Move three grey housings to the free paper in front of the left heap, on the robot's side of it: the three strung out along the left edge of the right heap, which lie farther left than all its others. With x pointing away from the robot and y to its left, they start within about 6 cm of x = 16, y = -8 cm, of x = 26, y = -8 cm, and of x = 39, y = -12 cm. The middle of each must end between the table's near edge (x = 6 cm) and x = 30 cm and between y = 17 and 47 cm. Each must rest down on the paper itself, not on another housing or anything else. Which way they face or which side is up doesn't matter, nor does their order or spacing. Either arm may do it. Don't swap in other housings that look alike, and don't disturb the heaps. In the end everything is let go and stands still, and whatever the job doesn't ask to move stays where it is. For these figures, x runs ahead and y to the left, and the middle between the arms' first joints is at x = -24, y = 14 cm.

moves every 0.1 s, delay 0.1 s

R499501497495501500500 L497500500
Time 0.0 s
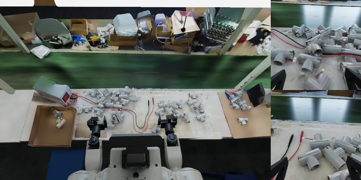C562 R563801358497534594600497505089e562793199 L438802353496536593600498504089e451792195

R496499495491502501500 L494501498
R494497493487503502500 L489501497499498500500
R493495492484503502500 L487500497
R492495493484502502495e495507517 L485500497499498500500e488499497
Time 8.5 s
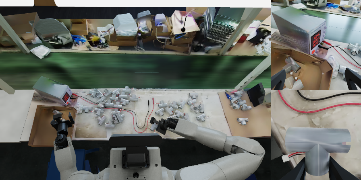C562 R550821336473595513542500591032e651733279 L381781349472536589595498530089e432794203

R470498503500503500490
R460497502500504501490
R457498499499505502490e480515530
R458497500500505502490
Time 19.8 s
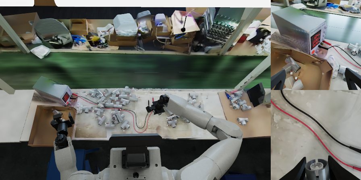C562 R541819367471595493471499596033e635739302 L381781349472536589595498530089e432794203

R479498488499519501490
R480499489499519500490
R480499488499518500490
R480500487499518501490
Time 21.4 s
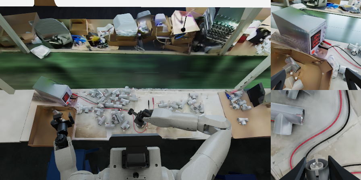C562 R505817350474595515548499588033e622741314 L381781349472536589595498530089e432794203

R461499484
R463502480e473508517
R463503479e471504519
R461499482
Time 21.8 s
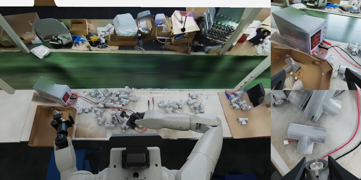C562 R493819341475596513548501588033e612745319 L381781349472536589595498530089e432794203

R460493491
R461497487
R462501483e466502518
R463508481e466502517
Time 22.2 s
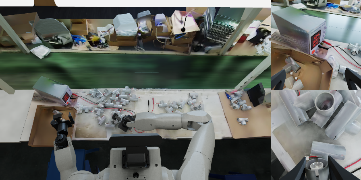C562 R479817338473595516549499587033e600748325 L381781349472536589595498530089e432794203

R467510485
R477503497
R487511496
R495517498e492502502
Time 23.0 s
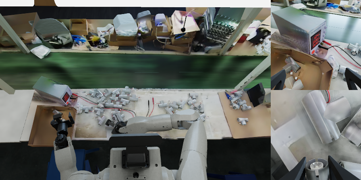C562 R469827333474595515547499588033e590752327 L381781349472536589595498530089e432794203

R498507500
R499508500
R499509499
R499508498e499510493
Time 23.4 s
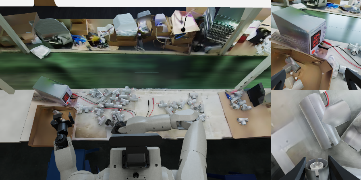C562 R469829334473595515548499588033e589753327 L381781349472536589595498530089e432794203

R498505499e500510493
R499504497499500500514
R500502498499500500512
R500501500500500500510
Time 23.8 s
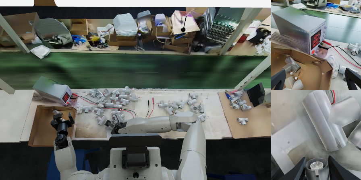C562 R468831332473595514548500588043e589755325 L381781349472536589595498530089e432794203

hold
hold
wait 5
R500490500
R500481500
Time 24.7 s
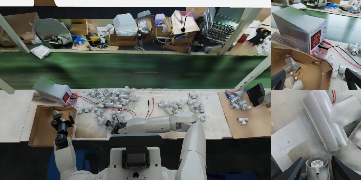C562 R468831333473595515548500588044e589755325 L381781349472536589595498530089e432794203

R502470501
R504464503
R515471510500497500500
R524480514500495500500e523469509
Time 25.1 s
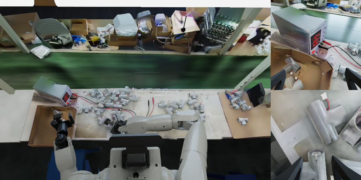C562 R469818333472595513546501589044e592750327 L381781349472536589595498530089e432794203

R532489519501495499500e528469505
R535493523501496499500
R534494524501495500500
R535497520500494499500
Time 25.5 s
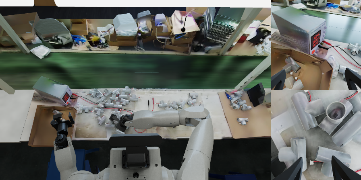C562 R481815342470595512538501592044e602740329 L381781349472536589595498530089e432794203

R536499519501494499506
R534498520501494499506
R534496523501494499505
R532495523501493500500e524485490
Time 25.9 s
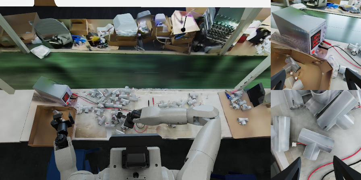C562 R494815347471595507528502596050e612732327 L381781349472536589595498530089e432794203

R533495524502493500500e524490487
R535498522501494500500
R536503515499493499500
R534498520500493500500e519490488
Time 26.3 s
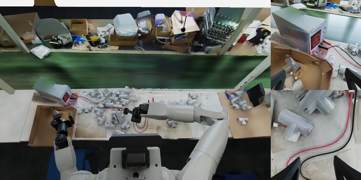C562 R507816353470595503516502599051e620725324 L381781349472536589595498530089e432794203

R531491527502493500506e518496486
R532495524502493501506
R535504514499493499505
R534501516499493499500e514498488
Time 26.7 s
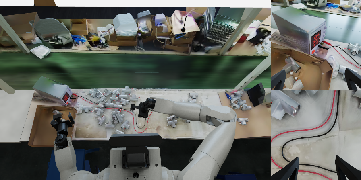C562 R518814362469595500505501600056e626721320 L381781349472536589595498530089e432794203

R532496522501493500500e514504485
R531496523501494501500
R536504514499493499500
R533500518500493500500e510505487
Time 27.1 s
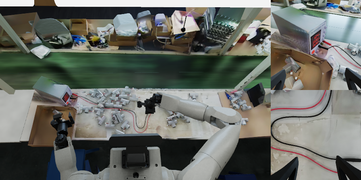C562 R531813370470595497493501600057e630720316 L381781349472536589595498530089e432794203

R532496521501494501505e510511485
R533497522501495501505
R537507512498496499500
R531506511499496499500e506511489
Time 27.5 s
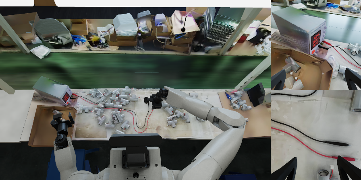C562 R543812379469595495484500599062e633722313 L381781349472536589595498530089e432794203

R519499511e504517489
R515501509500499501500
R517511501498498500500
R517511501
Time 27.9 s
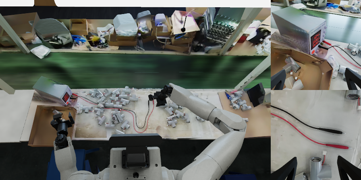C562 R550811384469595495481499598062e634725310 L381781349472536589595498530089e432794203

R512503505e501515492
R509500505500499500500e500516492
R506505503
R507515495
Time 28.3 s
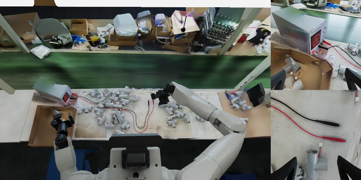C562 R553810388469595496480497598062e635728309 L381781349472536589595498530089e432794203

R505514495
R504508500
R503505502
R502503501e499508497
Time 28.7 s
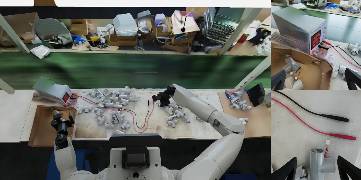C562 R556815386470595494480500598062e635730308 L381781349472536589595498530089e432794203

Re499507497
R499503497
R500506495
R499503497
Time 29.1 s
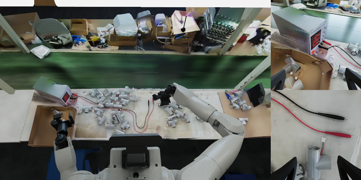C562 R556814387470595495480499598062e635731307 L381781349472536589595498530089e432794203

hold
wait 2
R497508498500500500492
R495515497500501500492
R493526496499502500495
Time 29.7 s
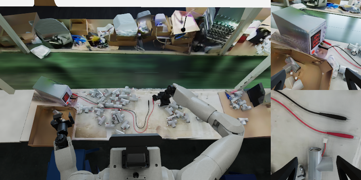C562 R555816387470595496481498598054e634732307 L381781349472536589595498530089e432794203

R493532494
R495530496
R497524497
R500516500e496512497
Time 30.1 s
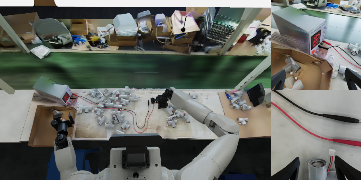C562 R554828385470595494482500598054e631736308 L381781349472536589595498530089e432794203

R503511501e498509496
R505509500
R507508499
R506503501500500500493
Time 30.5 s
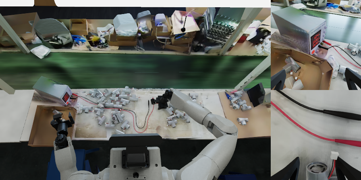C562 R555831386470595495482500598054e630739307 L381781349472536589595498530089e432794203

R504501501500500500493
R502500500500500500467
R501500500500500500471
R501500500501500500484
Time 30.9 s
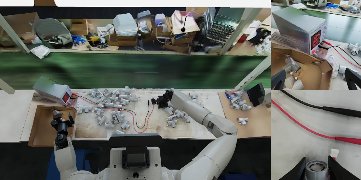C562 R556831386470595495482500598032e630739307 L381781349472536589595498530089e432794203

R501500500500500500486
R501501500500500500486
R500500500500500500486
R498489500
R497479499
R495473500
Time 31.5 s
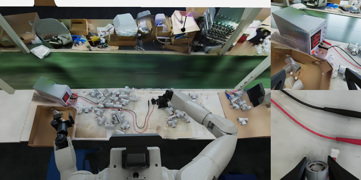C562 R555830384470595493481501598032e631738307 L381781349472536589595498530089e432794203

R494469503
R496478505
R498490503
hold
